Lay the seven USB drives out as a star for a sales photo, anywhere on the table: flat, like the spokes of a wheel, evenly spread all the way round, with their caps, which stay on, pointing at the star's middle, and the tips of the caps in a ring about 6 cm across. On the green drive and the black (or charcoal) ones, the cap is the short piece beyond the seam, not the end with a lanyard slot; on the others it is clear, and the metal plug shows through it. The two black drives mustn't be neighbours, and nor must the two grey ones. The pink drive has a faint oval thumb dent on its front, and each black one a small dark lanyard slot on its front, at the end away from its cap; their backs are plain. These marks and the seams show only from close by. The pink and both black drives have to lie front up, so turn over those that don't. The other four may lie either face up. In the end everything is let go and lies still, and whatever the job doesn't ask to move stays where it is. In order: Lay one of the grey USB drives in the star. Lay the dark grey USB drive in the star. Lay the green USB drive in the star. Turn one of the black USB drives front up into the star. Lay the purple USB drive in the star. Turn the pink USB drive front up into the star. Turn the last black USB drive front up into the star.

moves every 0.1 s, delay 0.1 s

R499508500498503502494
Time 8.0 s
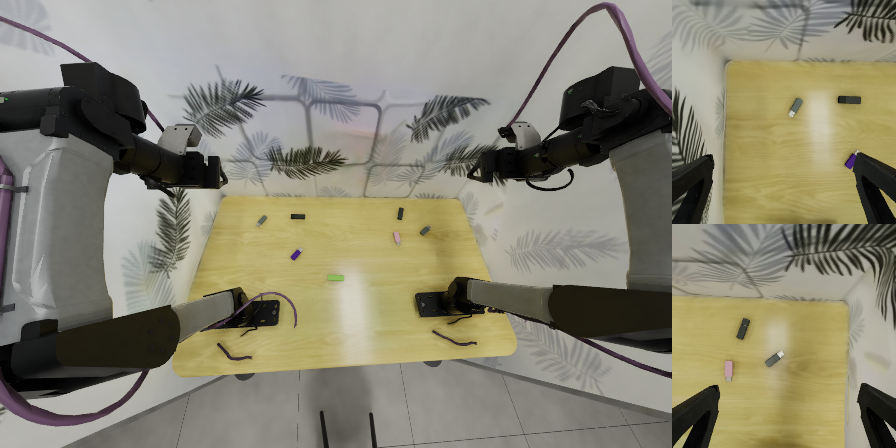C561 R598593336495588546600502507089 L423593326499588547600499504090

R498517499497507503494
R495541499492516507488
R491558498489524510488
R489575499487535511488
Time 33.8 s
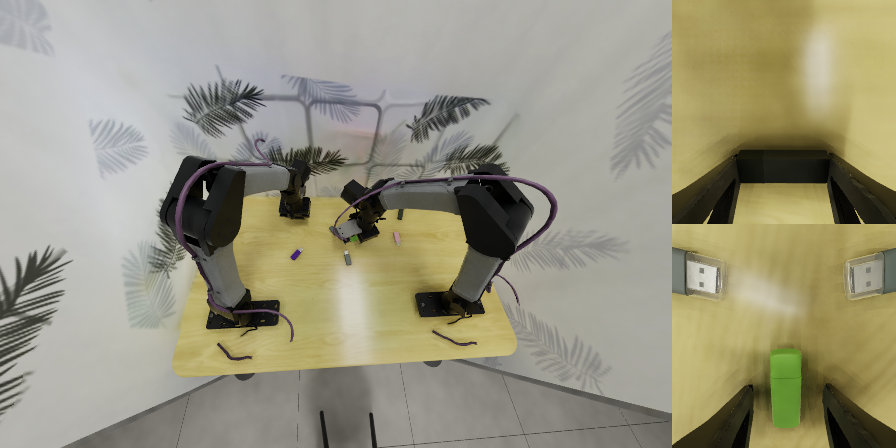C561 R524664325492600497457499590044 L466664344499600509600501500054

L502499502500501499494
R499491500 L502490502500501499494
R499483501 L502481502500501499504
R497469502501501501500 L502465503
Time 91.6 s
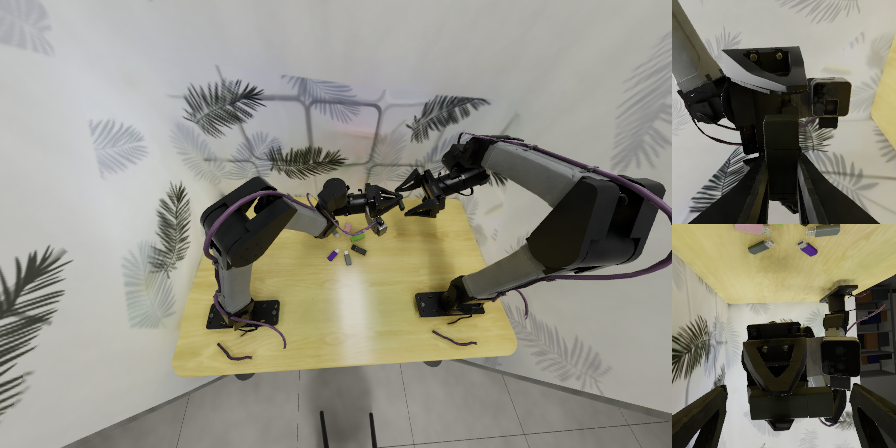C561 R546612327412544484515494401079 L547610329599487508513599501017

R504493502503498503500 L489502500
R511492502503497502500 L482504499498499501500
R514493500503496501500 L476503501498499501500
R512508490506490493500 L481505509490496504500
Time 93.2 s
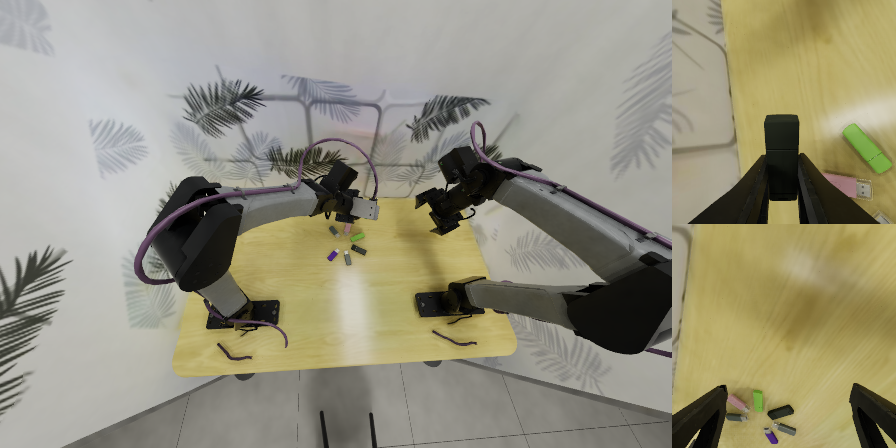C561 R573632325491598518545520413079 L522640334558578524484539409017

R495503509505496498500 L415527448471477542500
R494503507504496499500 L435526459480483531500
R493503506504495500500 L453526471487488522500
R493503506503495500500 L471527481492493514500
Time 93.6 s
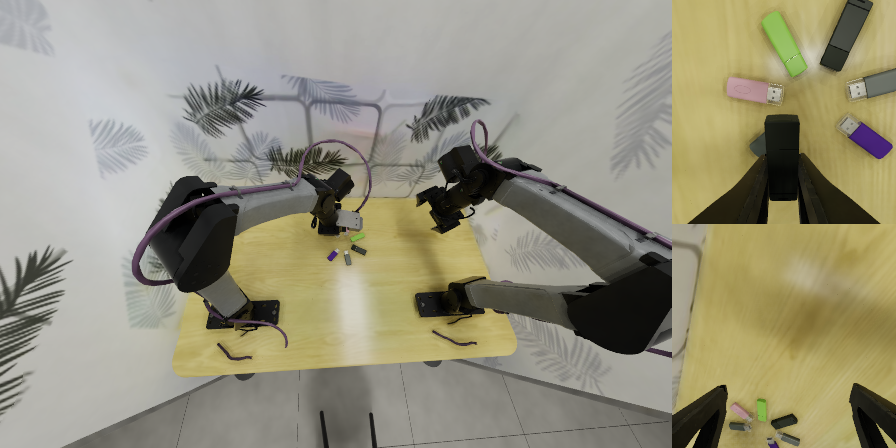C561 R574632327494598521545521413079 L502650323523597509495511401017

R493503505503495500500 L480530486494495509500
R493503505503495500500 L486526490496497506500
R493503505503495500500 L490521493497498505500
R493503505503495500500 L493512495498498504500
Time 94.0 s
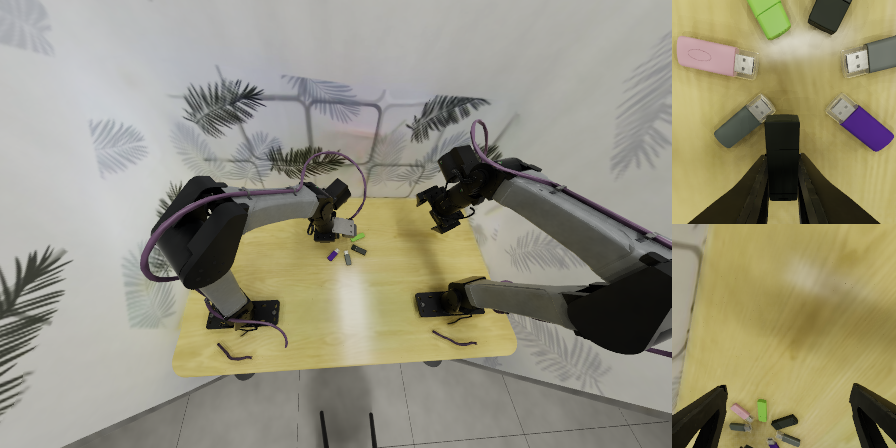C561 R574632327494598521545521413079 L497657320516599506498506400017

R493503505503495500500 L495507496498498503500
R494503504503495500500 L494505494497498503500
R496503503502496500500 L493505493497499503500
R498501502501497500500 L492505493497499504500
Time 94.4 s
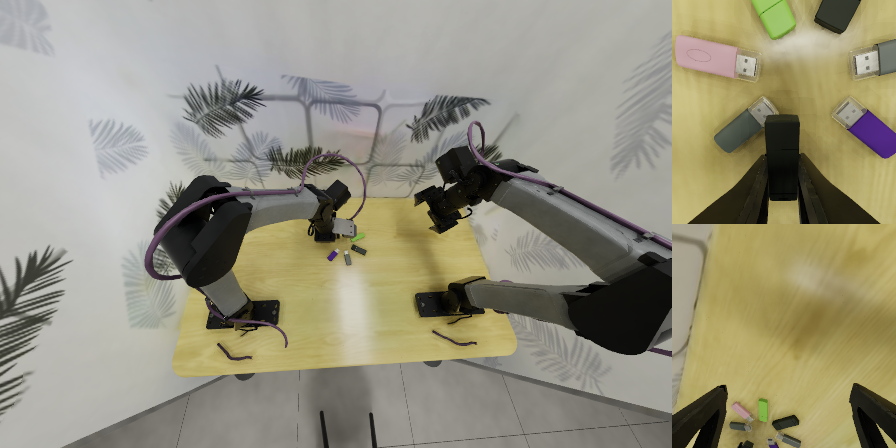C561 R572632328493597522547523415079 L498658320516598507498507400017

R498500502 L492506492496499504500
L492506492496499504500
L492505492496499504500
L492505492496499504500
L492505492496499504500
L492505492496499504500
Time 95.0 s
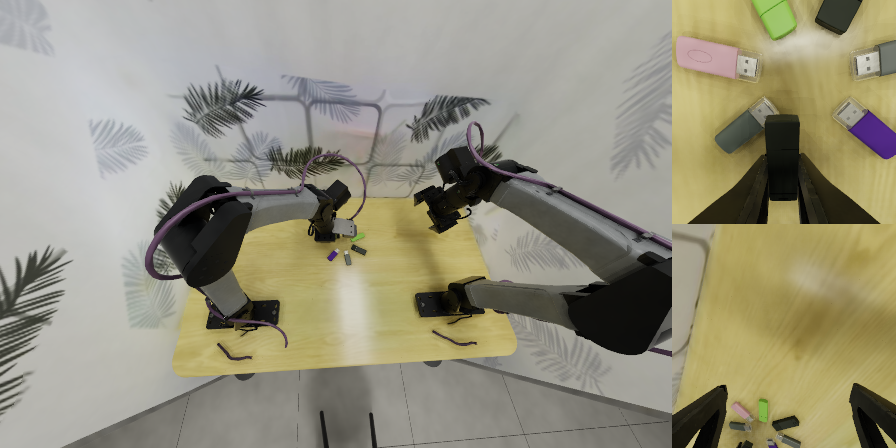C561 R572633328493597523548523415079 L498658320516598507498508400017

L492505492496499504500
L492505492497499504500
L493503494497499503500
L495502496
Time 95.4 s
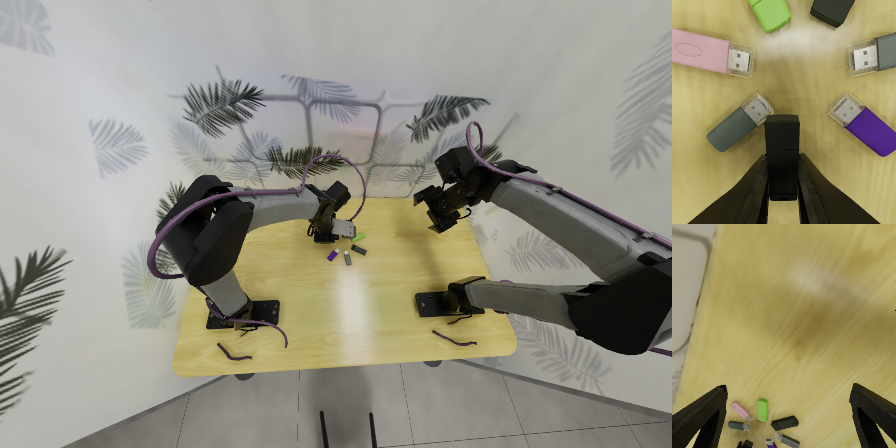C561 R572633328493597523549524416079 L497659320514599506498506400017

L496502496
L497502496
L497502497
L497502497
L497502497
L497502497
L497502497
L497502497
L498501498
hold
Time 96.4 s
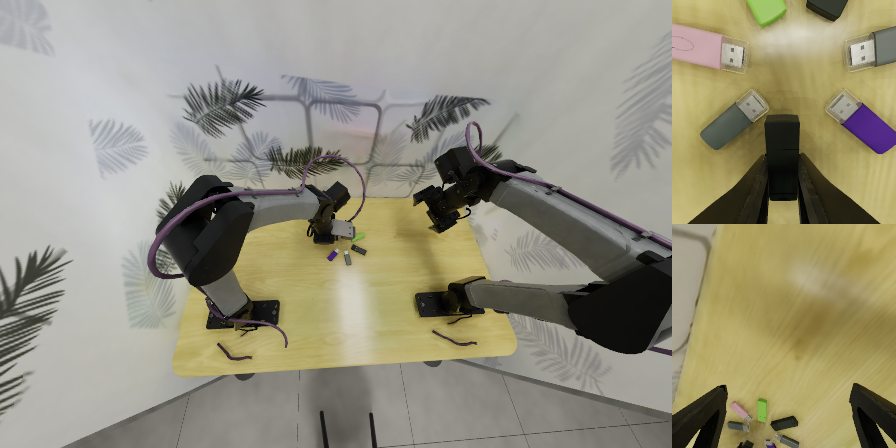C561 R572633328493597523549523416079 L496659319513599505499505400017

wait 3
L501501499
L502502498
L501505497499500501500
L500508496498500502500
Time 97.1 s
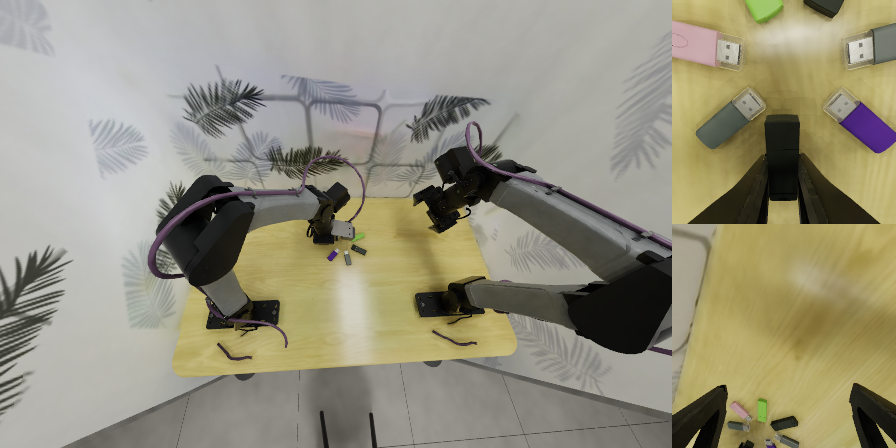C561 R572633328493597523549523416079 L496660318513599504499504400017

L498510496497500503500
L498510497497500503500
L499508498
L499506498499500502500
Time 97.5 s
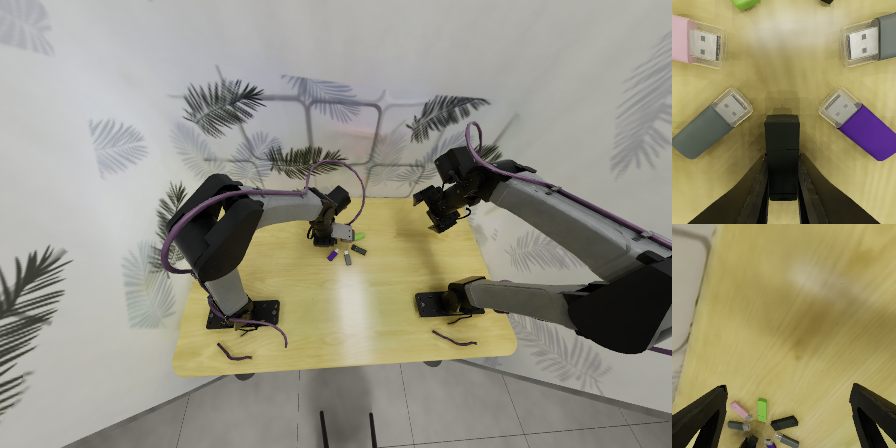C561 R572633328493597523549523416079 L495663317510600501499501400017

L501501500500500500500
L502497501
L502497501501501499529
L502497501501501499529
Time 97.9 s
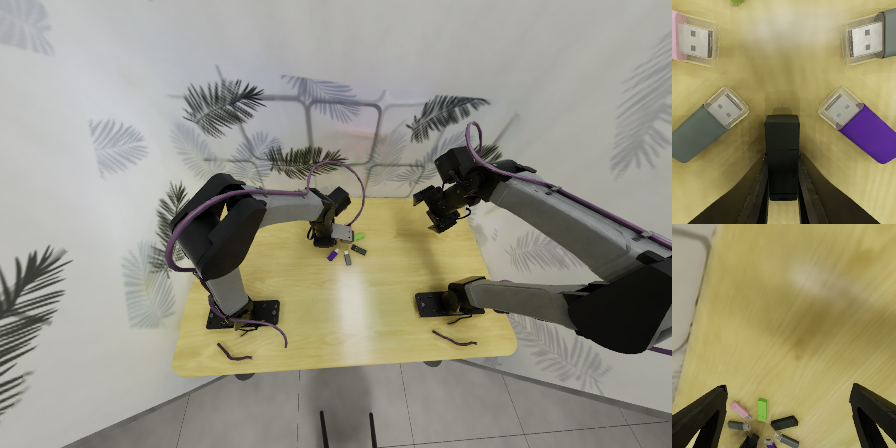C561 R572633328493597523549523416079 L495664317509600500499500400022

L502498501501501499518
L502498500
L502498500
L502498501
L502491500
L502484500
L503471501
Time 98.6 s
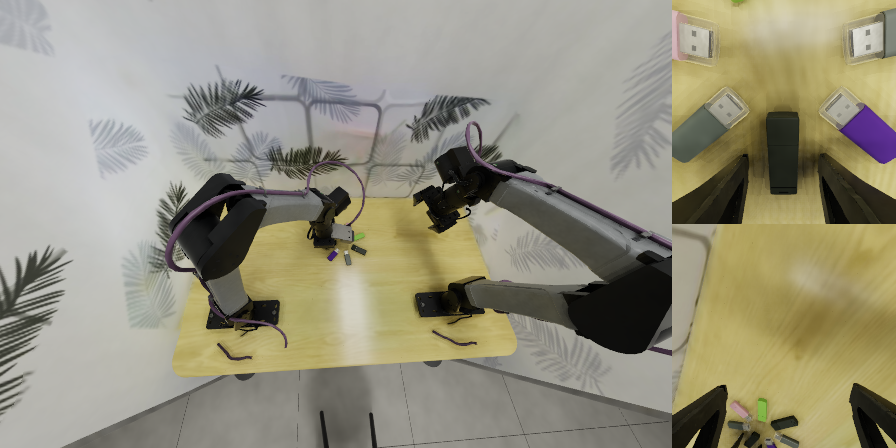C561 R572633328493597523549523416079 L495664317509600500499500400044

L505459502
L514445504503501498500
L520437502503501499500
L527431500502501501500
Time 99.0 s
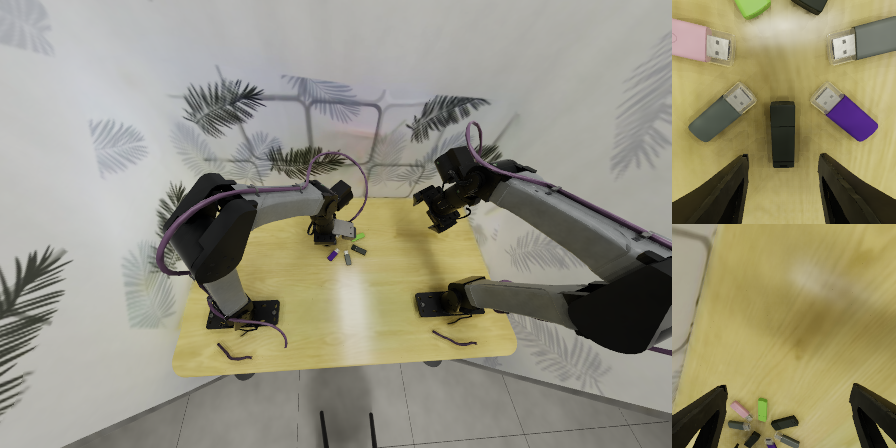C561 R572633328493597523549523416079 L497655317508600499499499400044

L527429497
L518443494499499504500
L507464492497498506500
L496487490495498507500
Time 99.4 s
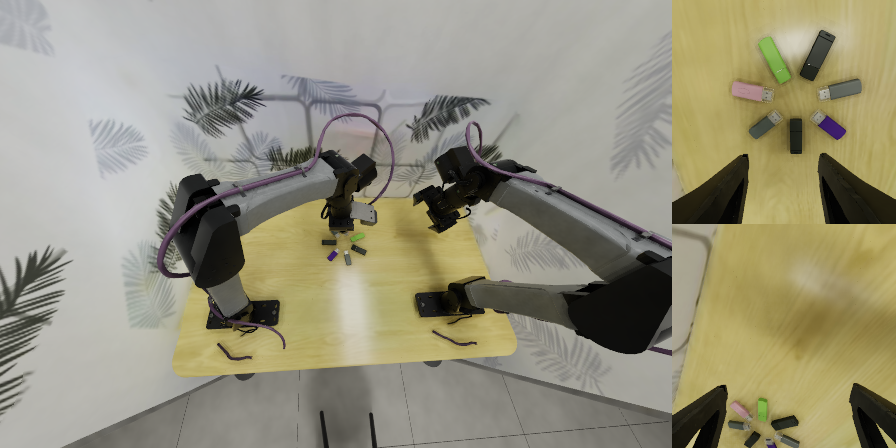C561 R572633328493597523549523416079 L508634319512599504497505400044

L492497492496498506500
L495497496498499503500
L499495499
L501495501
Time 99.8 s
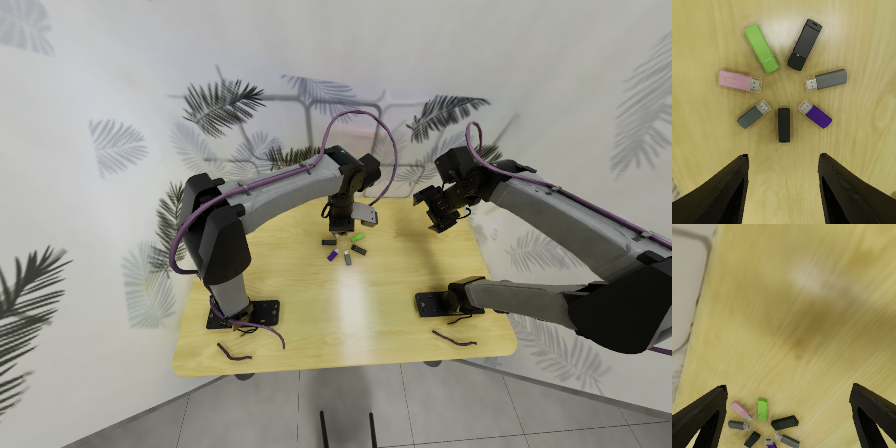C561 R572633328493597523549524416079 L507633317506600500499500400044

L502495502
L502495502
L502495502
L502496502
L502496502
L502496502
L502496502
L502496502
L502496502
L502496502
L501498501
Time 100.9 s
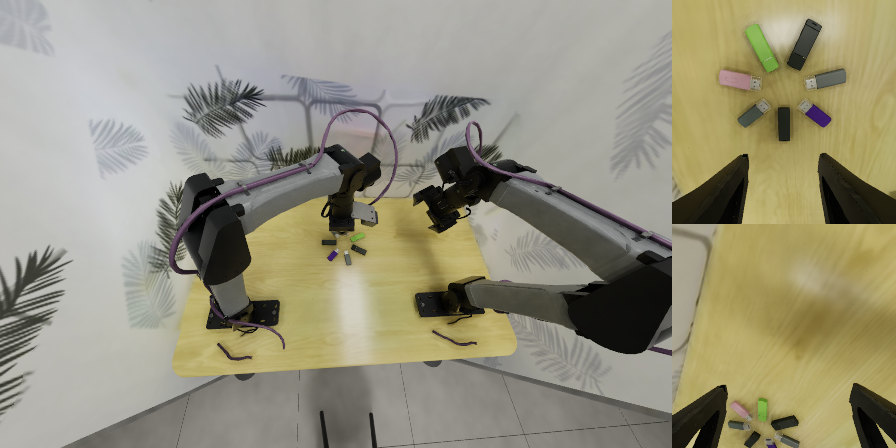C561 R572633328493597523549524416079 L507632317506600500499500400044

hold
hold
hold
hold
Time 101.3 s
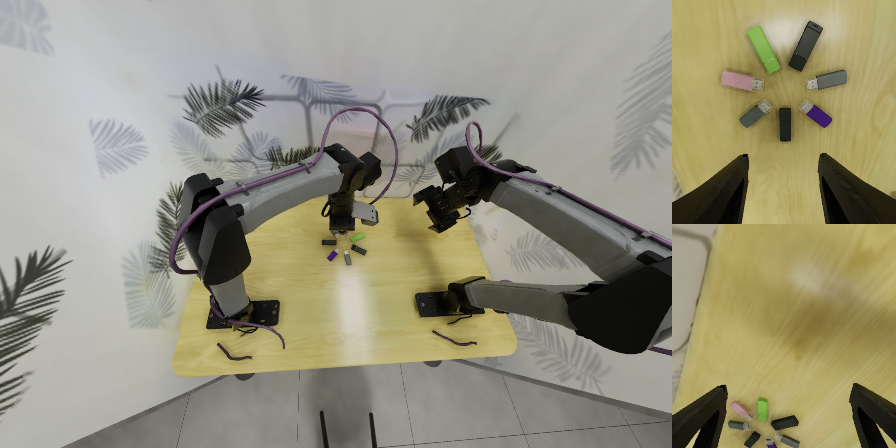C561 R572633328493597523549524416079 L507632317506600500499501400044

hold
hold
hold
hold
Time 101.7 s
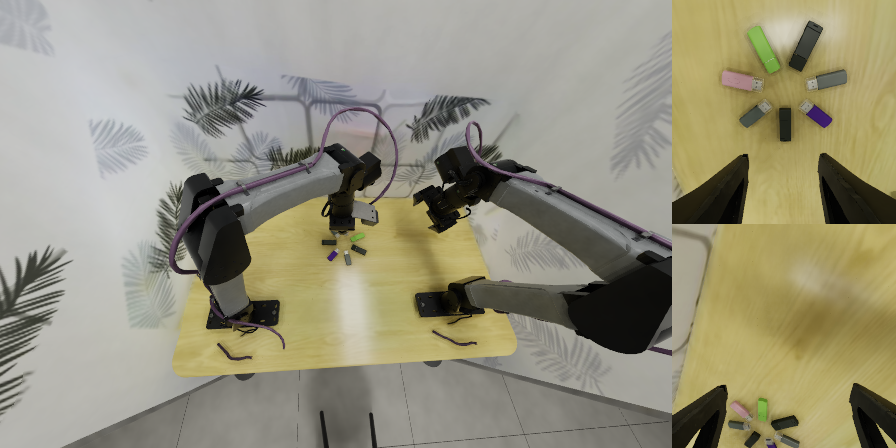C561 R572633328493597523549524416079 L507632317506600500499501400044

hold
hold
hold
hold
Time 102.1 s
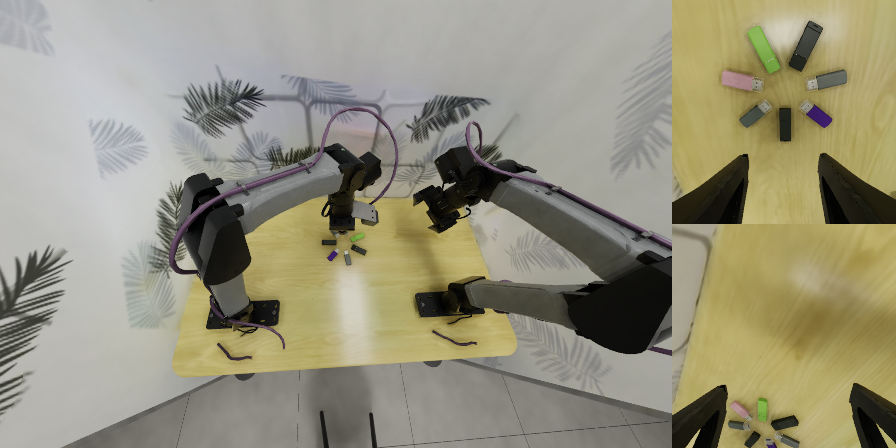C561 R572633328493597523549524416079 L507632317506600500499501400044

hold
hold
hold
hold
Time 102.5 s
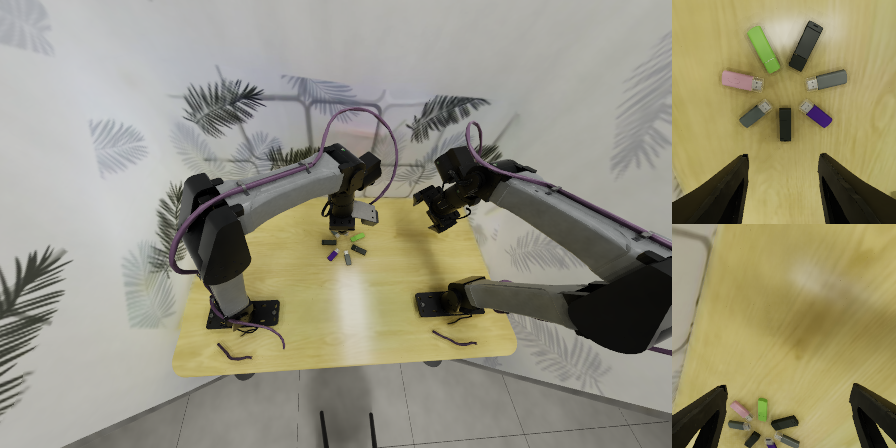C561 R572633328493597523549524416079 L507632317506600500499501400044

done
